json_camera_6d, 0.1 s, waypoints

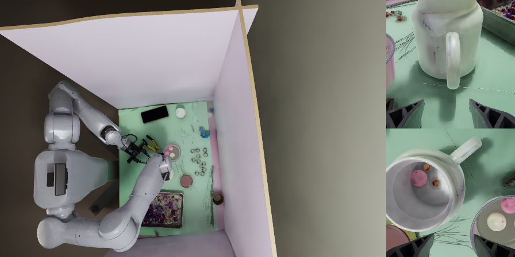R -146 211 1253, 1 18 98, -25 -95 18, 30. L -266 186 1347, 68 58 45, -61 79 -10, 35. Camera 1418, -1 -13 -99
{"right": {"position": [-0.146, 0.211, 1.253], "rotation": [-0.969, 0.244, -0.039, -0.247, -0.952, 0.178], "gripper": 0.030}, "left": {"position": [-0.266, 0.186, 1.347], "rotation": [0.410, 0.206, -0.888, -0.605, 0.790, -0.097], "gripper": 0.035}}

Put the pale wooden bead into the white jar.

{"right": {"position": [-0.130, 0.152, 1.275], "rotation": [-0.965, 0.257, -0.045, -0.261, -0.946, 0.195], "gripper": 0.035}, "left": {"position": [-0.266, 0.186, 1.346], "rotation": [0.411, 0.207, -0.888, -0.604, 0.791, -0.095], "gripper": 0.036}}
